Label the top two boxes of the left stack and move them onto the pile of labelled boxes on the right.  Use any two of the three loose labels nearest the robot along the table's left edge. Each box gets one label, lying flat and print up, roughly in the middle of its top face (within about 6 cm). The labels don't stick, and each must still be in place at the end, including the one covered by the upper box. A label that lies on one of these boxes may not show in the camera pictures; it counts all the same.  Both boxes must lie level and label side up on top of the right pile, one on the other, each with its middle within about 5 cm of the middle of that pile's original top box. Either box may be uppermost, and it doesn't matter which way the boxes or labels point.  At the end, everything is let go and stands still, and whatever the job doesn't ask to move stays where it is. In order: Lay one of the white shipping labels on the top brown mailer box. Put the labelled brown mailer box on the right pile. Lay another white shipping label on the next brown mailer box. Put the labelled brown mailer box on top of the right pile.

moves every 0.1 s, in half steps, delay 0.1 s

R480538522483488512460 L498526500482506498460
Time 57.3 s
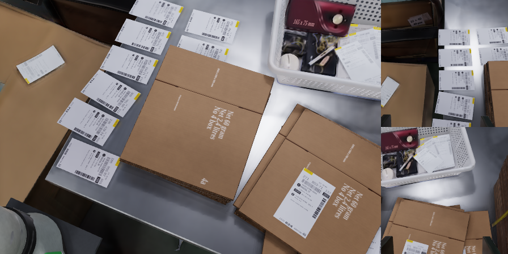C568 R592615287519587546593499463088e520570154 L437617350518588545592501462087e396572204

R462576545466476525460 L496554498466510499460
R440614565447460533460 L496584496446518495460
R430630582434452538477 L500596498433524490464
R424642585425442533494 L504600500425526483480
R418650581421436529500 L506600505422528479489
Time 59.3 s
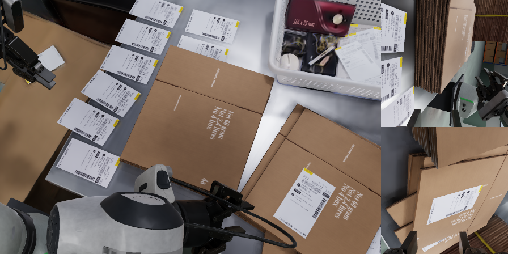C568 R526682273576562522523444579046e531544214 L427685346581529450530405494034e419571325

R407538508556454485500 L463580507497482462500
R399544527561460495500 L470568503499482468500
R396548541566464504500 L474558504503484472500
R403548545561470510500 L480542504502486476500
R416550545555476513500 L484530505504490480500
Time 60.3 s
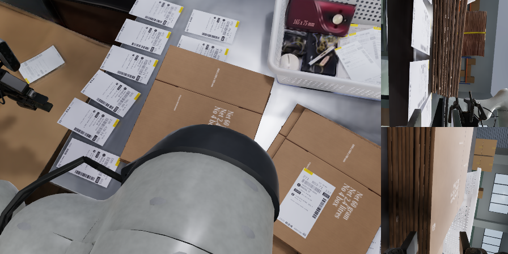C568 R496693285552518583499402522046e500568246 L417705344592507462507400500034e402599339

R464514525529490509500 L505490509503496494500
R476508518522494506500 L503492506
R485502515514496503500 L502494504
R491498511510498503500
R493494509506498503500
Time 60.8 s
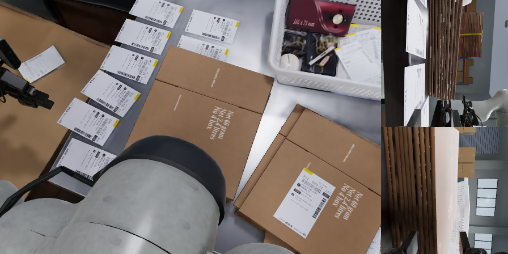C568 R492696287548509587502400509046e492577248 L418704345593505463505400499034e402599339

R495494508506496503500
R497494508506496501500
R497494506
R500496504
hold
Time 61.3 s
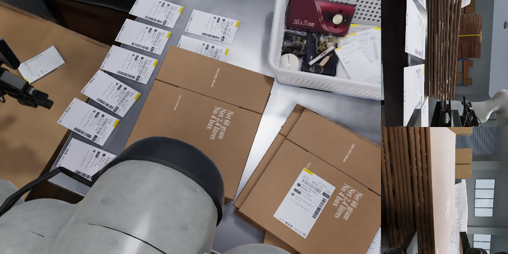C568 R491696288547507588503400507046e491578248 L418704345593505463504400499034e401599339

hold
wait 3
R503504506 L504520504
R507508513 L507542509
R510510519 L509562513
R512514523 L509578515
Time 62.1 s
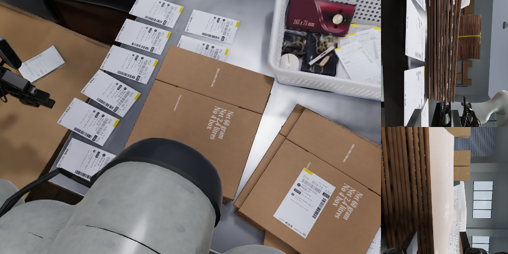C568 R491696289546506588502400506046e491578248 L419705346593504464504400498034e401600340

R512516523 L509568507
R512518523 L512552501
R509516515 L521534494
R505514509496504504500 L527520490
R504512504496504504500 L537514485499502506500
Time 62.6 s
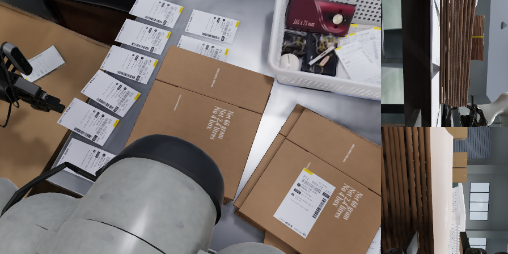C568 R493697293546504589501400504046e491579249 L422713347593502463502400499034e400606341

R502512504494504503500 L548512478499502506500
R502512504494504503500 L540510480499502508500
R502512504494504503500 L528506482501502508500
R502508504496504504500 L515502489501500508466
R500504502 L507498493501500508466
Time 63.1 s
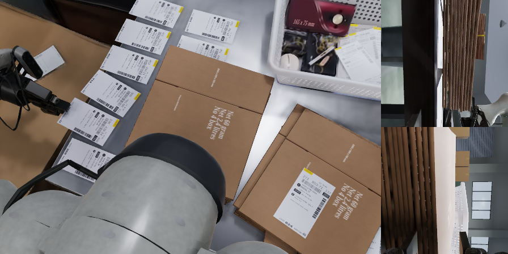C568 R493698293546506588502400505046e491579250 L428715345593502462502400500033e403606342

L505498494503498506468
R496498498 L505498494503498506484
R496498496 L505496494501500506500
R498498496 L504498496
R500496498 L504500496
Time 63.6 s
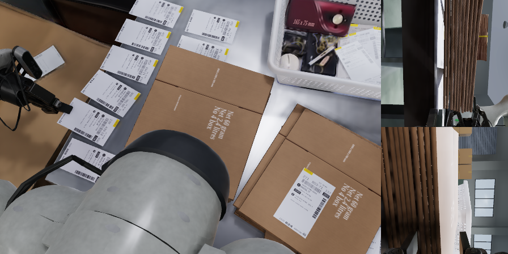C568 R493699294547507588504400506046e492579250 L428714345593504463504400499002e403605341

hold
R502496500
R502496500 L498502500
R502496500 L496502500
L496502500
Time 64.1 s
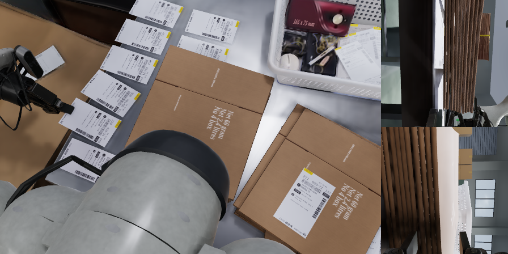C568 R493699294547507588504400506046e492579250 L429714344593505463505400498002e404602341

L496502500
L496502500
L496502500
L490480503
L486456505
L486408505500500502498
L488362505502500504498
L498332498501502506498
L509318491503504508498
L554354483503504510498
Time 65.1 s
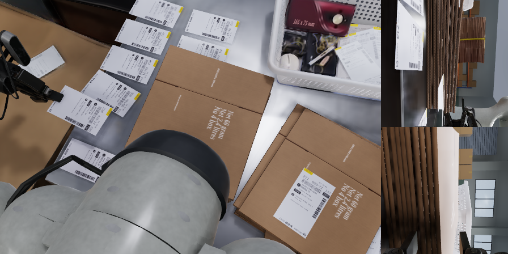C568 R493699294547507588503400507046e492579250 L426700347593508464507400497002e405591337

L595396474503504512498
L634448464505504516498
L660482464504504518498
L673496470504500518498
L675498474506500519498
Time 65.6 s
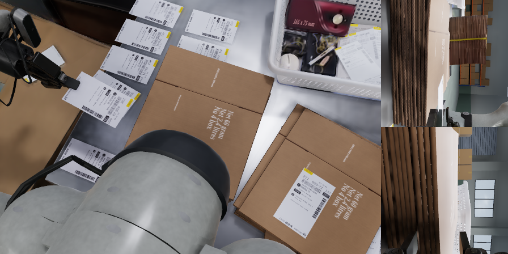C568 R493698294547507588503400506046e492579250 L444685345591517463516401493002e415569324

L671494477506498521498
L664490483506498521498
L660488484508498519498
L656488484508498519498
L632496480505498512498
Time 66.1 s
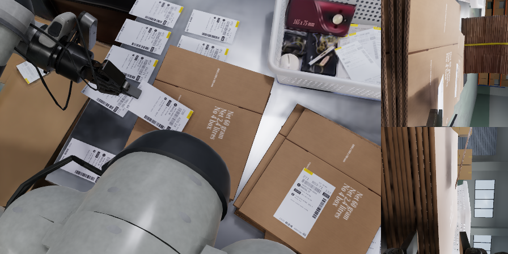C568 R493698294547507588503400506046e492579250 L477688341588530463527404489002e427560313

L611504476503496506498
L566502484
L531500495
L507494507
L503490512
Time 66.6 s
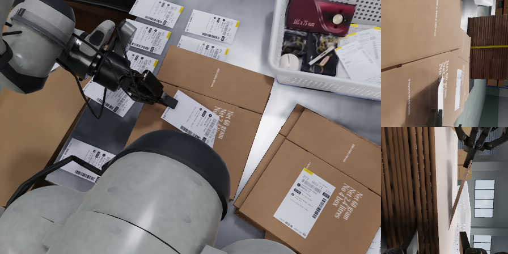C568 R493698294547507588503400506046e492579250 L494689336587534463532406488002e433557307

L503490512
L503490512
L503490508
L504492504
L504494500
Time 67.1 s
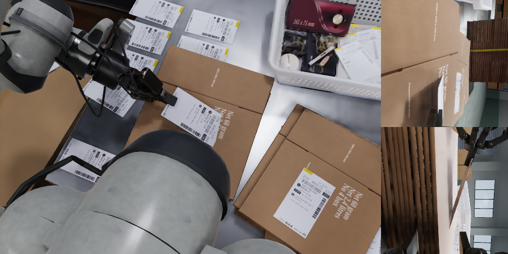C568 R493698294547507588503400506046e492579250 L493689337587534465532406488002e432557307

L504498498
hold
hold
hold
hold
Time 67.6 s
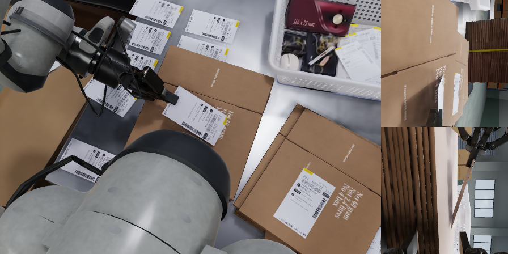C568 R493698294547507588503400506046e492579250 L494688337587534465531406487002e432556306

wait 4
L502500500503500508516
L506502499505502516516
L506512497511502529516
L507518493517502538500
L497514492518504542500
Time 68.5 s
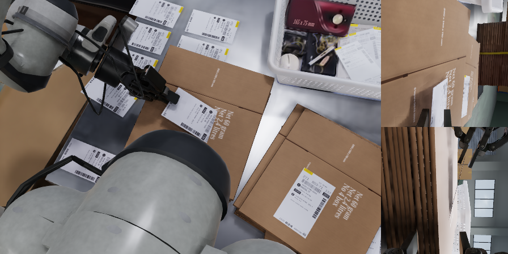C568 R493698294547507588503400506046e492579250 L494691339584543467540410485018e432555303

L489504493516504540500
L470492499513504533500
L453486504511506529500
L451468526503486528500
L453454548495464528500
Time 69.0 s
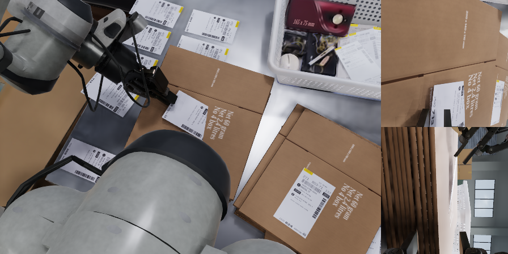C568 R493698294547507588503400506046e492579250 L491692341572564474561423479018e430549292

L467444559491448527500
L476440562489442527500
L503452553489440527482
L530466543489440527482
L559486535488438525483
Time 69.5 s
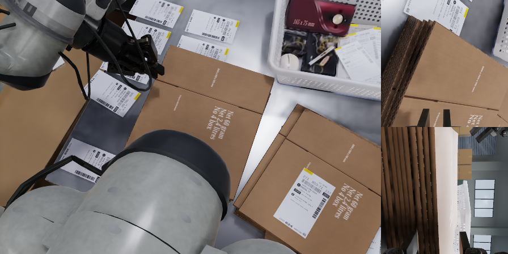C568 R493698294547507588503400506046e492579250 L485684354565576496576436511009e425545281

L579498533488436525500
L589508534488436525500
L597510543488436525500
L590518546488442523500
L574526543490458519500
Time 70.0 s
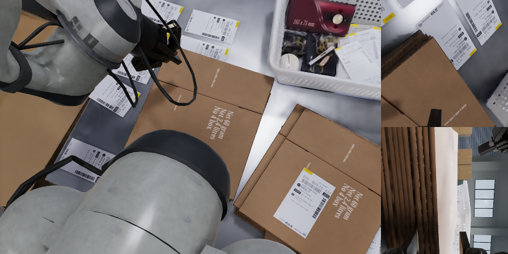C568 R493698294547507588503400506046e492579250 L497680359548586517571451550000e428544277

L564534542490466517500
L557534539493472515500
L555532537492472517500
L555528535495472516500
L557528535492468517500
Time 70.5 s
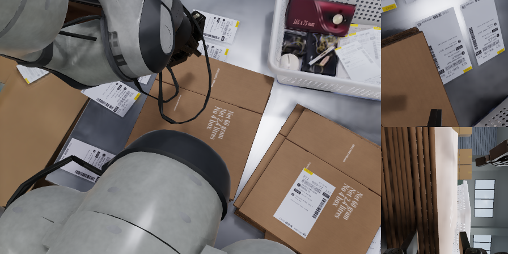C568 R493698294547507588503400506046e492579250 L506681364534591523559460570000e436547281

L553528535494470518500
L557532539492464521500
L543534534492474521500
L549536541491464527500
L544552542494470526500
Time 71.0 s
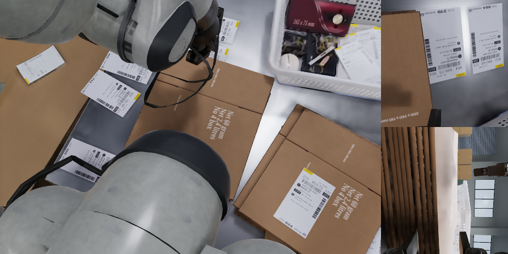C568 R493698294547507588503400506046e492579250 L515682367523594525541468585000e443549283

L542566546496476524500
L528586541500490520500
L513600535500498518500
L502592524501502516500
L503576514501504510500
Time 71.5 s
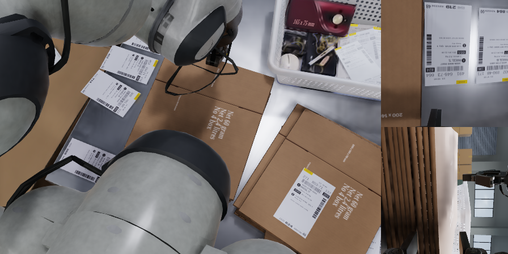C568 R493698294547507588503400506046e492579250 L520691370512596524531473591000e455555286

L505552511501504508500
L505532511501504506500
L505522512501504506500
L505518514499504506500
L505518512499504506500
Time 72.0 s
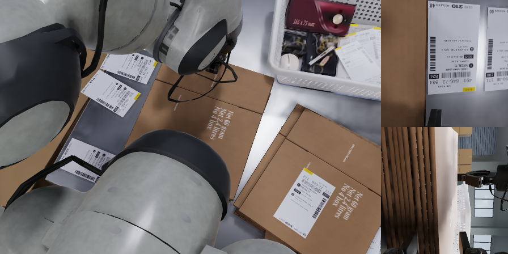C568 R493698294547507588503400506046e492579250 L520697370511596524531473591000e459559288

L505518512499504506500
L503518510499504506500
L501516508499504506500
L499512506
L500504504
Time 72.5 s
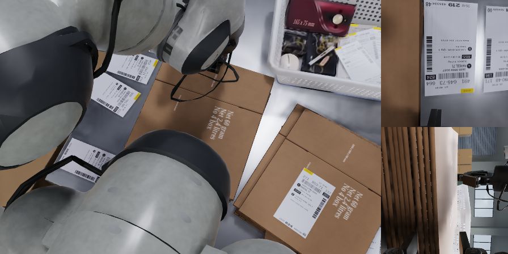C568 R493698294547507588503400506046e492579250 L521699372510596525532474591000e461560288

hold
L496494500
L496494498
L494494497
L494494497
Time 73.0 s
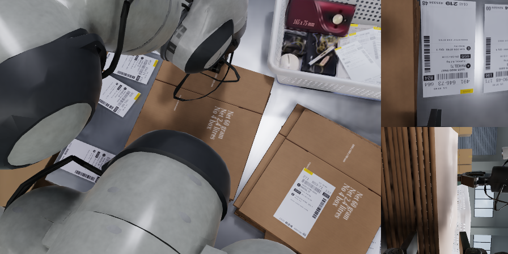C568 R493698294547507588503400506046e492579250 L521700372509597524534474591000e462561289

L494494497
L496494496
L497496494
L499496494
L499496494
L499496494500500500540
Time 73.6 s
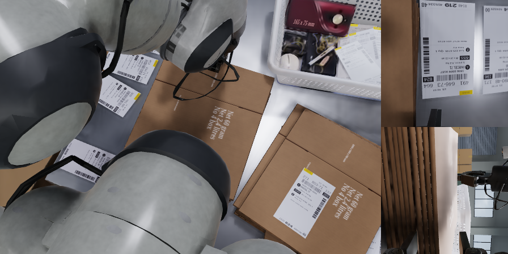C568 R493698294547507588503400506046e492579250 L521700373508597524534474591000e462561289

L499496494500500500540
L497498494500500500540
L496498496500500500540
L498500496500500500540
L498502496500500500540
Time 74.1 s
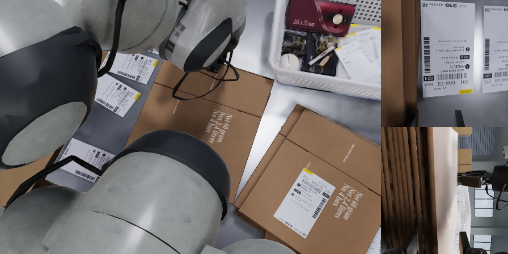C568 R493698294547507588503400506046e492579250 L521699372509597524533474591046e462560288

L498504498500500500535
L500504498500500500523
L500504500500500500510
hold
hold
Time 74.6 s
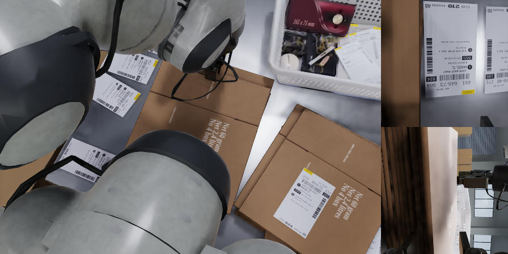C568 R493698294547507588503400506046e492579250 L520699372509597524533474591087e461560288

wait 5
L503464510
L504428518
L486408523503506494460
L468400521505514488460
L437426510508524479460
L424456499508524477465
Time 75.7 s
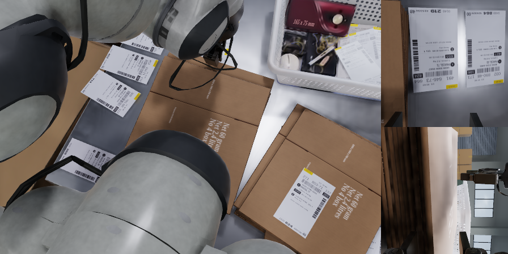C568 R493698294547507588503400506046e492579250 L520689375513596526537471589061e455556287

L424478493508524475480
L430486492510522477489
L446486493510516481500
L450486499510514483500
L454486502509514485500
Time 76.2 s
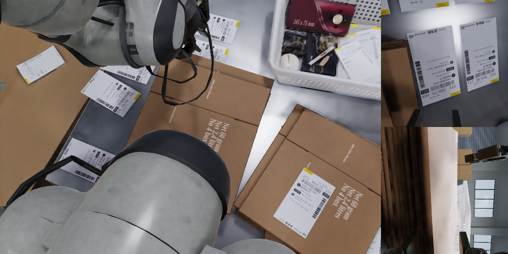C568 R493698294547507588503400506046e492579250 L507687374530592526545462581034e442551289

L454486502510516483500
L444490501510518481500
L438486500512522475500
L424488497511528469500
L432480500513526469500
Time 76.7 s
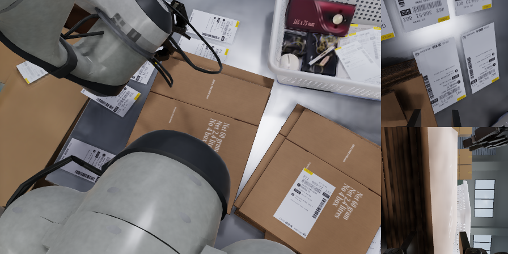C568 R493698294547507588503400506046e492579250 L496688374543586526551453572034e435549290

L408478500516534459500
L388476498520540454500
L366478494523546446500
L352478495523546444500
L348484492523550446500
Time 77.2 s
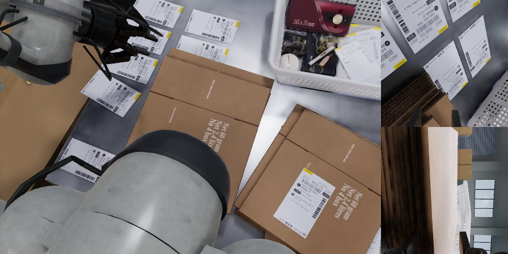C568 R493698294547507588503400506046e492579250 L476687373570569519552432551034e424548291

L352492495523550448500
L355506501521552448500
L365526510521554450500
L368544514519556449500
L384574512519558449500
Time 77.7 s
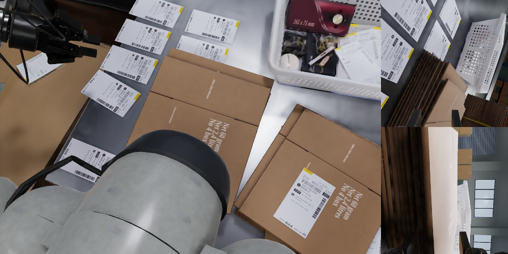C568 R493698294547507588503400506046e492579250 L448681368592538500538410523034e408555305

L399596507519558447500e412704677
L420616501519558447500e419726659
L436628494519558449500
L460614496511542463500
L482592504506526476500
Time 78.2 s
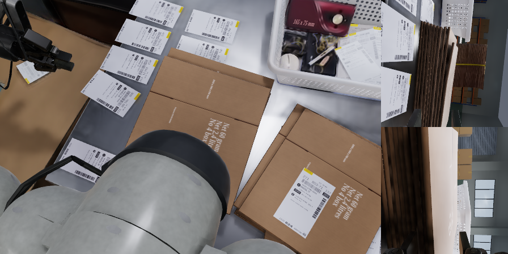C568 R493698294547507588503400506046e492579250 L432695365595511470512401502034e394583330

L491554507503514488500
L491522507505508494500
L487500507504506498500
L488494505
L488496501
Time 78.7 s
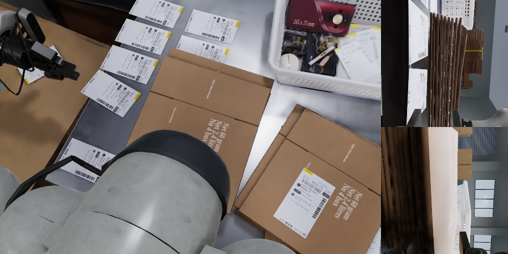C568 R493698294547507588503400506046e492579250 L431705366593505464505400499034e392599337

L490496499
L492498499
L496498500
hold
hold
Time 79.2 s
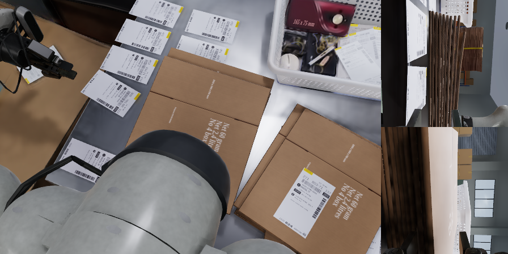C568 R493698294547507588503400506046e492579250 L430704366593505462505400498034e391599336

hold
hold
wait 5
R500500500500500500460 L506522505
R500500500500500500460 L511542509
R500500500500500500460 L515560513
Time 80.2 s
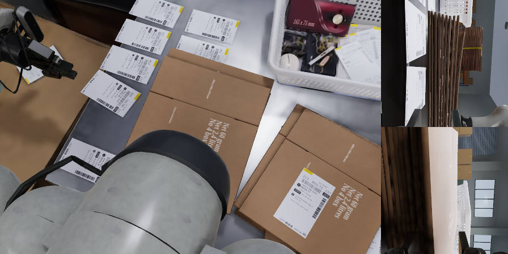C568 R493698294547507588503400507035e492579250 L430704366592505462505400498034e391600337

R500500500500500500474 L518574518
R500500500500500500491 L521564516
R500500500500500500493 L523548512
R500500500500500500493 L532530507
R500500500500500500493 L538518501
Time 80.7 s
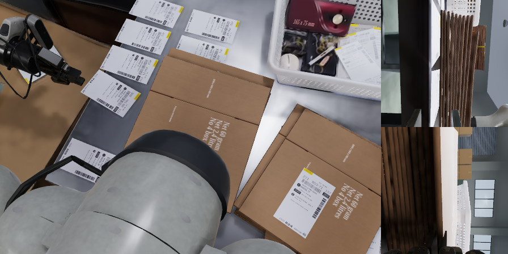C568 R493698293547507588503400506007e492579250 L433713366592503461503400499034e391607339

R500486500502500498493 L548512498
R500472500506500497493 L557510491502494504500
R498450496509500495493 L549506494502494504500
R495428493513498493493 L534502499502492504500
R528436478511502495493 L522498506502490504466
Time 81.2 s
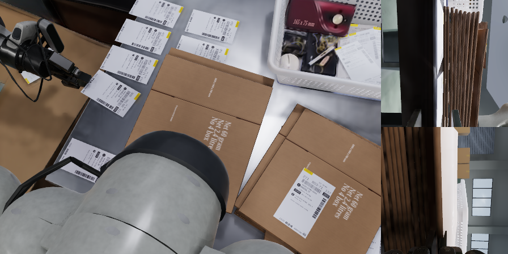C568 R493696293548505588502400505007e492579250 L439715364591503459503400499034e393607339

R562446463506504497493 L513496509502490504466
R593458452504506498493 L511496511501490506468
R613462448504506500493 L511496511501490506484
R621466447504506502493 L509496507500492504500
R621470447504506504493 L506496501500494504500
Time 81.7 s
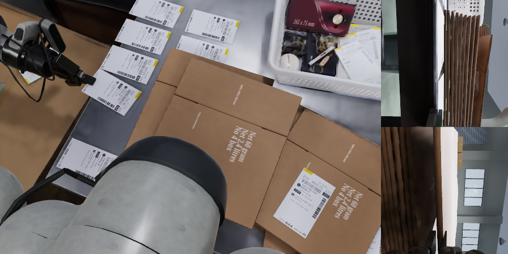C568 R506693285554501584498400502007e492577248 L441715365592504461503400498002e394606339

R623474451501506506493 L498478500
R623476453501508506493 L490462501
R622480459501514506493 L488420505502500504498
R624482465501522506493 L489384505501502506498
R623488473501526506493 L494358501501502506498
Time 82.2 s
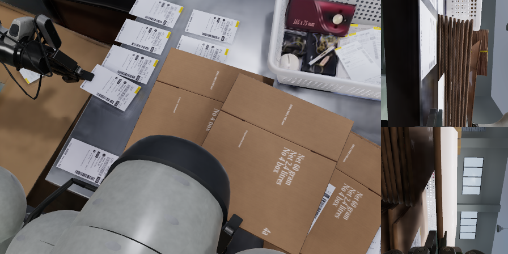C568 R527692275560500580498400502007e492577248 L440709365593506464505400497002e395599337

R627492477501530506493 L500346496499502508498
R627494477501530506493 L532376475499502512498
R629496476501532506493 L560410457499502514498
R611496476501526506493 L598456439501502516498e554400441
R594494478499522506493 L623488431500500520498
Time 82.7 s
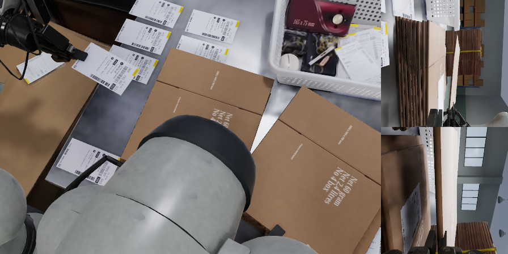C568 R548694270573501568499400502007e496577253 L444686364592513463511401493002e400577328

R564492484499514506493 L635502428502500520498
R539490489501506506493 L637504428502500520498
R524488496 L635500432504500520498
R518486498 L632498436504500520498
R516486499 L628496439504500518498
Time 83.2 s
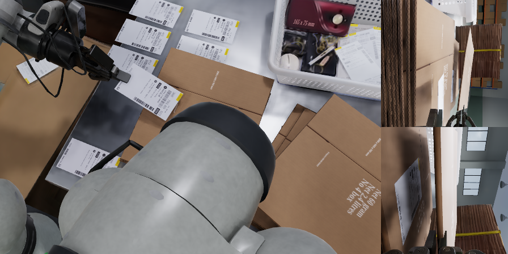C568 R555694268578502562500400503007e499577256 L470688349590525464523403490002e413564318

R516486499 L623496445504500518498
R514486499 L608502458503500512498
R510488503 L595506470501500508498
R503492506e518486504 L561504491
R499496506e514492505 L533498509
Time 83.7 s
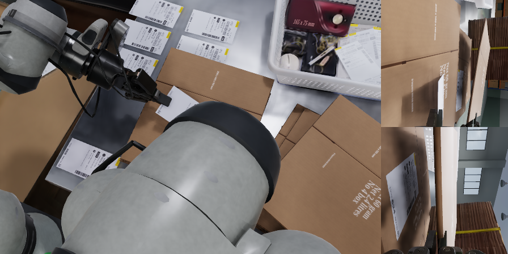C568 R558693267579502562501400502007e500576256 L491690336587535465532406487002e422557309

R495502506 L516492522
R494504503 L510490527
R494504501 L510490527
R494502499 L510490527
R496502500 L510490525
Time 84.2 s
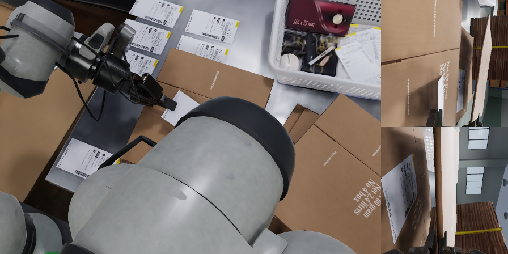C568 R558693268579503562503400502007e502574256 L493691335587535465533406487002e424557309

L510492521
L509494513
L506498505
hold
L502502496
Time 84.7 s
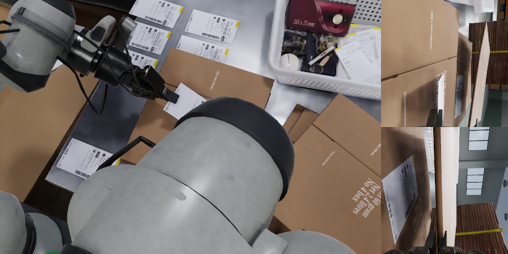C568 R557692268578503562503400501007e502574256 L494689339587535466533406487002e423557309

L500504496
L500504496
R500504498 L500504496
hold
hold
hold
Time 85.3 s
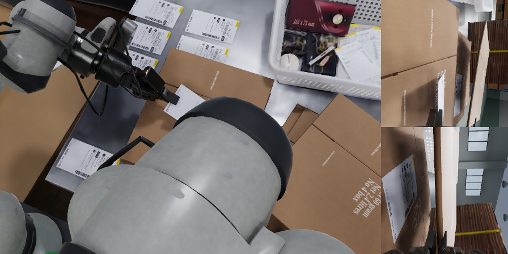C568 R558692268578503562502400502007e501574256 L494690338587534465532406488002e423557310

hold
R496502502
R496500502
R498500502
hold
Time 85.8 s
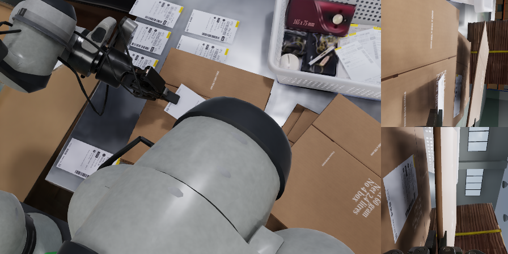C568 R558693268578503563502400502007e501575256 L495690339587534465532406488002e423557310

hold
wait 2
R500512500496502504493 L502500496503502506516
R500524500491500507493 L504502496507502515516
R502534500489502513493 L504514496511502529516
R504542498486502517493 L502524496518500544500
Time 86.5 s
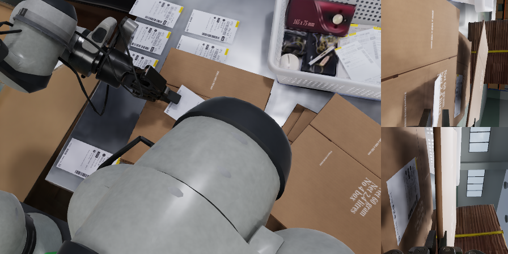C568 R557694268577505563504400503007e502575256 L495690339587536465533407487016e424557309

R510526499484504517514 L492518497520500550500
R514508499485504515513 L482504496520498550500
R514498497482508518513 L464488501516498544500
R508494499480512526500 L445478503515498537500
R502494498479516532500 L442460525505476537500
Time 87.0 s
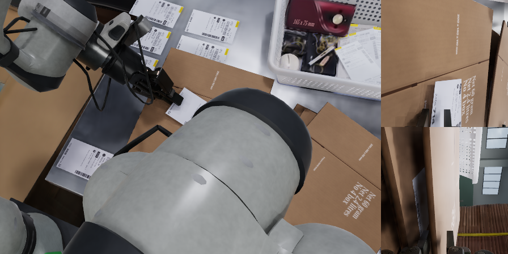C568 R557700268578516560512401510020e506572257 L494695341575558469554419477018e427553301

R496490498479518534500 L444446543497454536500
R483490488483514531500 L455440552493438535500
R472490477486510525500 L465434553493430535500
R461486464490506517500 L494446548491426533482
R454484456495502510500 L522456542491424531482
